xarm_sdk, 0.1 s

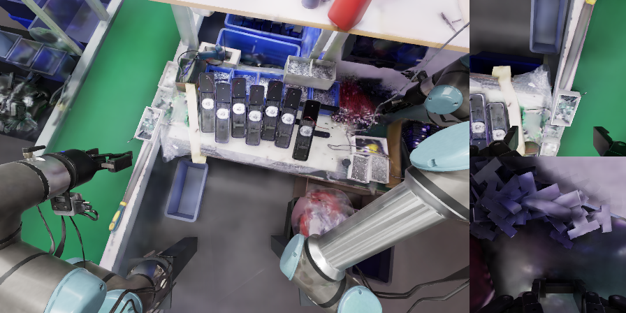R 659 -699 16, 3 1 -100, 13 -99 0, 42. L 402 323 277, 48 -5 -88, 10 100 0, 87. Camera 264 6 767, 25 -1 -97, -2 -100 1
right.set_servo_cartesian([658.7, -698.6, 16.0, -179.9, -1.8, 7.7])
right.set_gripper_position(410)
left.set_servo_cartesian([402.4, 322.7, 277.1, -179.9, 28.6, 174.6])
left.set_gripper_position(842)

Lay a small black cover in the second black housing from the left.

right.set_servo_cartesian([659.7, -700.7, 32.0, -180.0, -2.3, 10.3])
right.set_gripper_position(521)
left.set_servo_cartesian([402.5, 322.7, 277.1, -179.9, 28.7, 174.6])
left.set_gripper_position(846)
